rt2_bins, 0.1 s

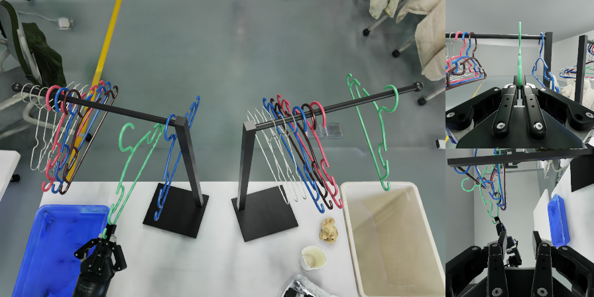R 224 -180 344, 50 87 -4, -8 0 -100, 39. L 354 259 456, 92 -24 29, -26 -97 2, 6. Camera 159 -25 1223, 48 2 -88, 2 -100 -1

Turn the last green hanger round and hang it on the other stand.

0 128 128 128 128 128 128 139 136 124 131 128 123 128 255
